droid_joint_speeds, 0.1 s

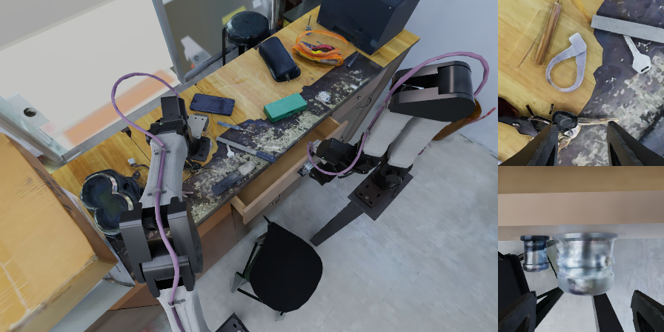R joints 30 96 3 25 12 29, 174 -277 -58, 41 1 -91, -1 -100 -1, 67. L joints -33 132 112 -48 9 20, 438 30 98, 22 -33 -92, -81 -59 2, 33. Camera 44 180 764, 34 -30 -89, -67 -74 0

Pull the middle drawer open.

[0.05, -1.78, 0.62, -2.35, -0.05, -0.29, 0.28, -0.05, 0.76, 1.10, -0.41, -0.01, 0.02, 0.64]
